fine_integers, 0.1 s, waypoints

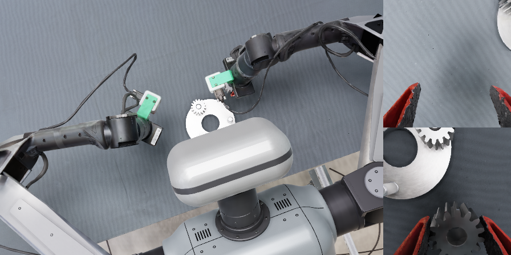R 360 -133 67, 0 26 -96, 100 -1 0, 42. L 324 120 112, 17 -19 -97, -72 -70 1, 68. Camera 95 76 1314, 15 -6 -99, -34 -94 0
36021,-13343,6657,-20926,-20653,-2768,4218,32440,11971,11212,27746,-11681,3584,6829

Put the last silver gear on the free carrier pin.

34123,-12659,6607,-21022,-20634,-2714,0,32519,12004,11171,27822,-11692,3582,6838
